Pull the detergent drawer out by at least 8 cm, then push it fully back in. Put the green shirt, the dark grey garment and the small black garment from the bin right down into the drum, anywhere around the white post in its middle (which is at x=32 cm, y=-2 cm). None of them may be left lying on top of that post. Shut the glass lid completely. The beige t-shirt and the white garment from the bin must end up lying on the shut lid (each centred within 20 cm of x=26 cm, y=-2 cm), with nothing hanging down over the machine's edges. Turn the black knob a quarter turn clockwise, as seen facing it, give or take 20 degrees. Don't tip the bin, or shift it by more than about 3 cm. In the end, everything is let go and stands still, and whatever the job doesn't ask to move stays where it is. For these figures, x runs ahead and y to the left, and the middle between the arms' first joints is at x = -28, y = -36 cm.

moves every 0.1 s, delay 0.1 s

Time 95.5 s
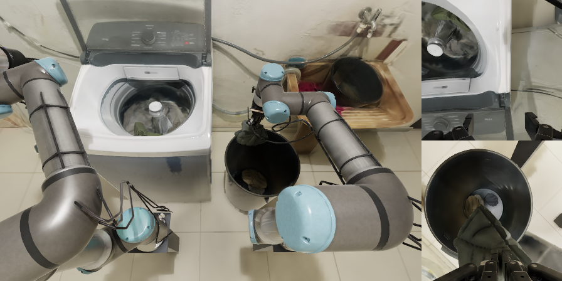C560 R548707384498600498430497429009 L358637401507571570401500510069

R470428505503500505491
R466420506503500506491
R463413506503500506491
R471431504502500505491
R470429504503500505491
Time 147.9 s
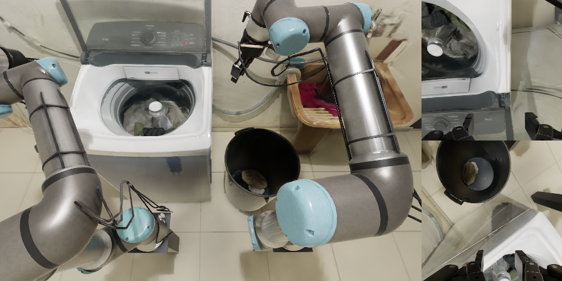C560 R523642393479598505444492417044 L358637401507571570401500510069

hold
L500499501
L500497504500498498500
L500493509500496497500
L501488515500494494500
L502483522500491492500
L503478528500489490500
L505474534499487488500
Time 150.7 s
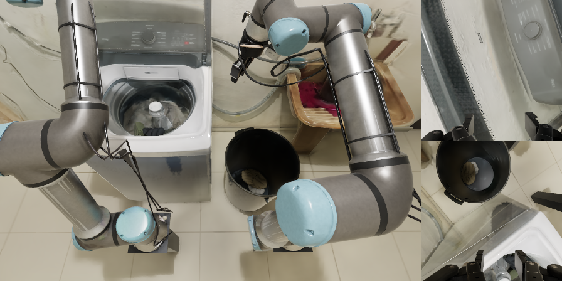C560 R523642393479598505444492417044 L387586464501560580473577442069

L530480523502487482500
L525484519502489485500
L520487515502492488500
L515491511501494491500
L509495507501496494500
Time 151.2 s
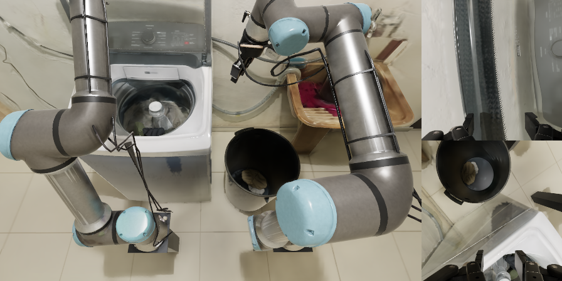C560 R523642393479598505444492417044 L395580471501558582494581442069

L505498504500498497500
L503499502
L502500501
hold
hold
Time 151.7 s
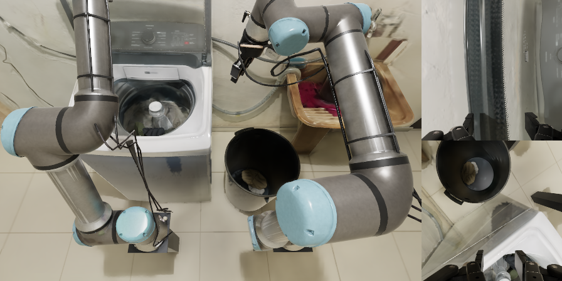C560 R523642393479598505444492417044 L397579472501557582499582443069

hold
hold
hold
L499502506500500500518
L500503512500500500518
L500504517500500500518
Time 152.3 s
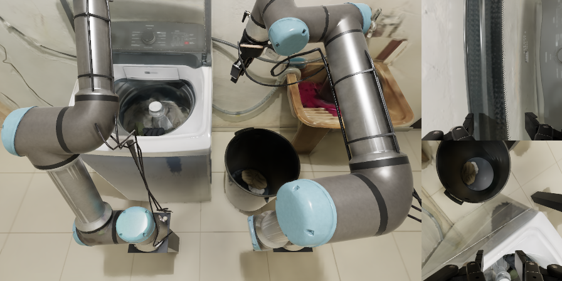C560 R523642393479598505444492417044 L397580473501558582499582442069

L500503515500500500518
L500506516500500500507
L500509517
L500511518
L501513519
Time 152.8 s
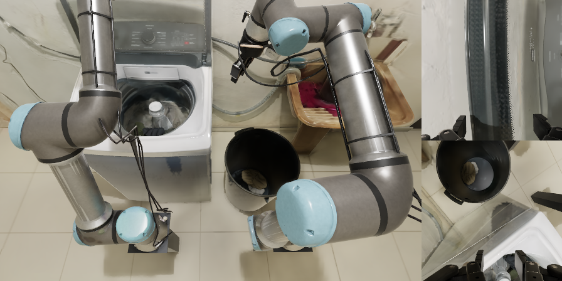C560 R523642393479598505444492417044 L397581478501558582499582442087

L501513519
L501513519
L500514514
L500516510
L500514505
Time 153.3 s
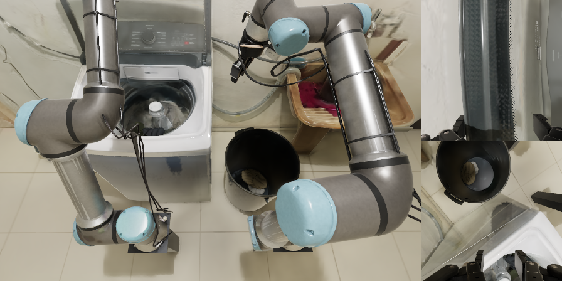C560 R523642393479598505444492417044 L397585483501558582499582442087

L500513501
L500506492
L500501485
L499500483
L499499481
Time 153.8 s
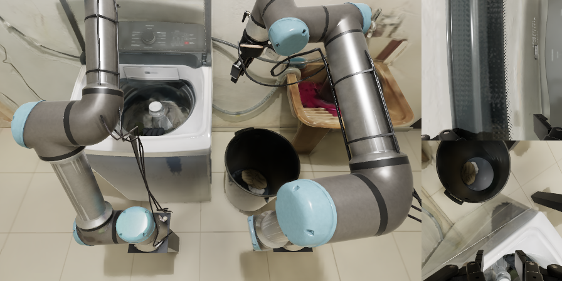C560 R523642393479598505444492417044 L397589483501558582499582442087

L499499479
L499499477
L499499476
L499499475
L499499476
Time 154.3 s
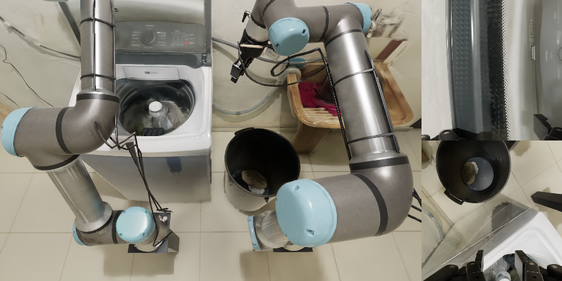C560 R523642393479598505444492417044 L397588477501557582499582443087

L499499476
L499499476
L499499475
L499499475
L499499474
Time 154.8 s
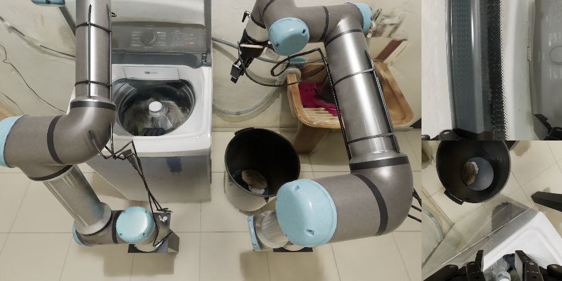C560 R523642393479598505444492417044 L397588470501558582499582442087

L499499474
L499499478
L499499478
L498498477
L498498476
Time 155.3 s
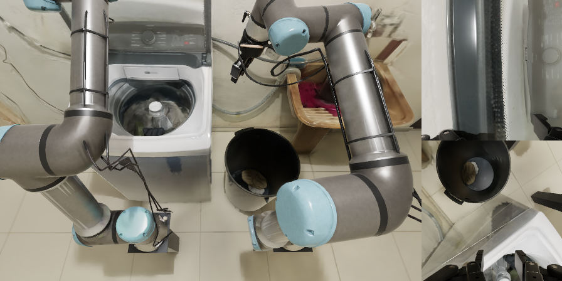C560 R523642393479598505444492417044 L397588463501558581499581442087

L498498475
L499499474
L499499474
L499499479
L499488471
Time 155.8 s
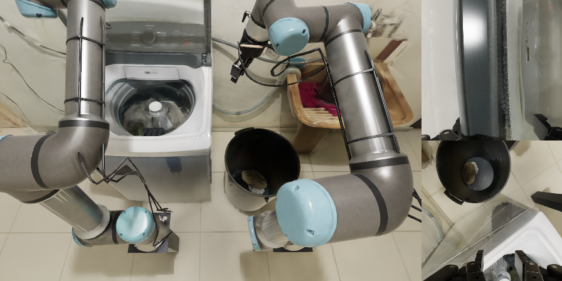C560 R523642393479598505444492417044 L397588456501558581499581442087

L498477463
L498480462
L498486463
L499492467
L499496469
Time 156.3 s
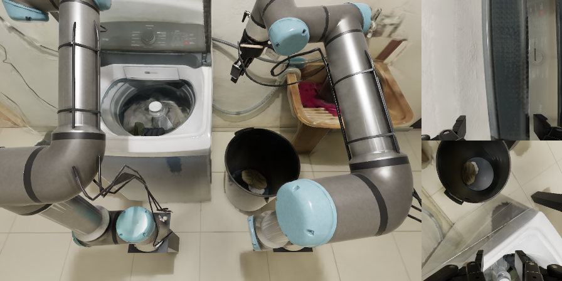C560 R523642393479598505444492417044 L397585447501559581499581441087

L499500472
L499502473
L499502474
L499502476
L499503476
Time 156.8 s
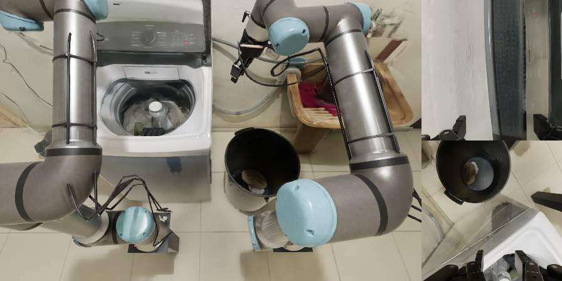C560 R523642393479598505444492417044 L397586439501559581499581441087

L499505477
L499506476
L499507476
L499508476
L499508476
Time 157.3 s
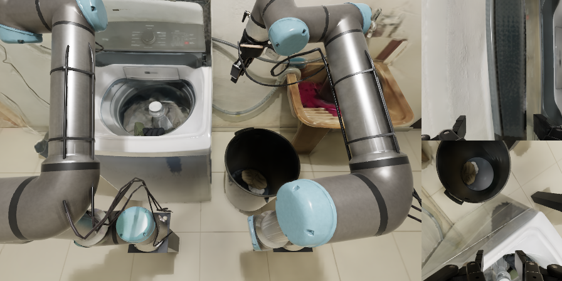C560 R523642393479598505444492417044 L397589432501559581499581441087

L499508476
L499508476
L499505481
L499506481
L499507482
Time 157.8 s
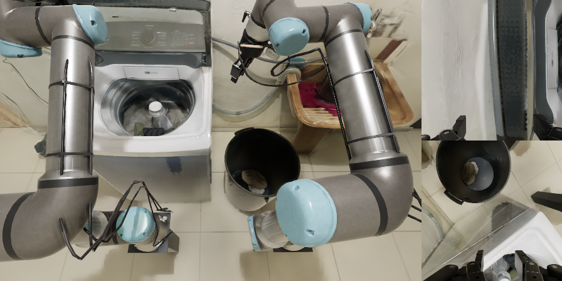C560 R523642393479598505444492417044 L397592426501559581499581441087

L499508481
L499509480
L499510479
L499511478
L499511478
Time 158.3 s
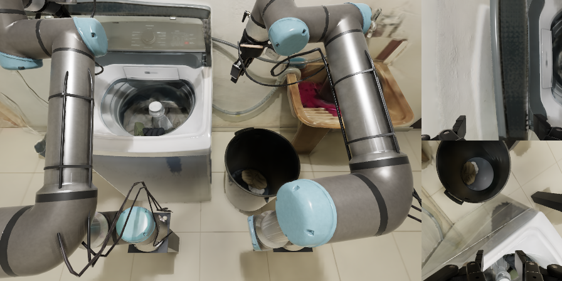C560 R523642393479598505444492417044 L396596420501559581499581441087

L499511478
L499508482
L499509483
L499509483
L499511482
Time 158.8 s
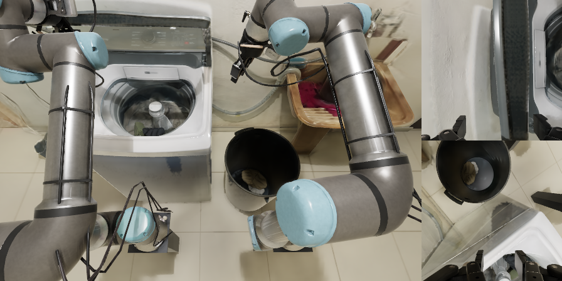C560 R523642393479598505444492417044 L396600415501559581499581441087

L499512482
L499513481
L499514481
L499514481
L499514481
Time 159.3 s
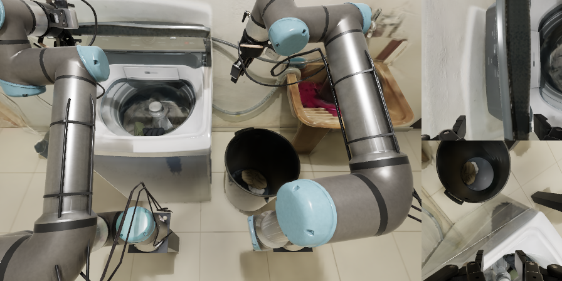C560 R523642393479598505444492417044 L396604410501559581499581442087

L499510484
L499510485
L499511485
L499513485
L500514484
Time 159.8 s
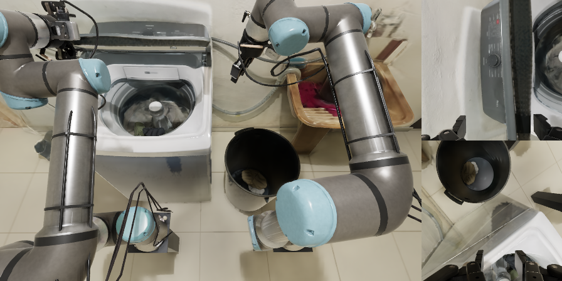C560 R523642393479598505444492417044 L396609405501559581499581441087

L500515484
L500516484
L500516484
L499516483
L500512486
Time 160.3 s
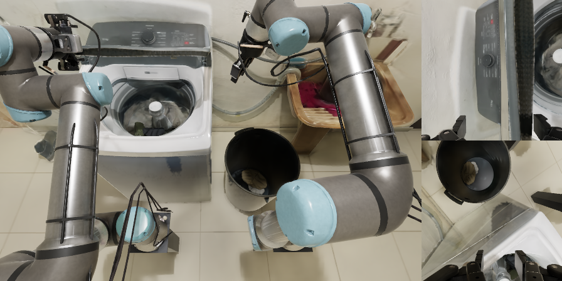C560 R523642393479598505444492417044 L396615401501558581499581442087

L499513487
L499513487
L499515487
L499516486
L499517486
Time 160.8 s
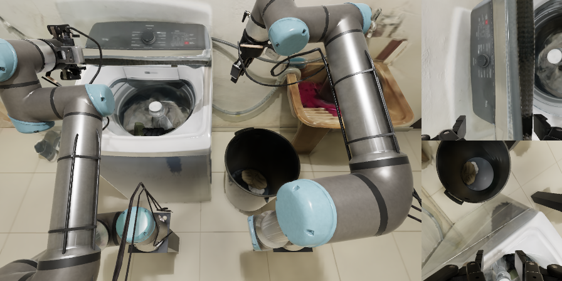C560 R523642393479598505444492417044 L396620397501558581499581442087

L500517486
L500518486
L500518486
L500514489
L500514489
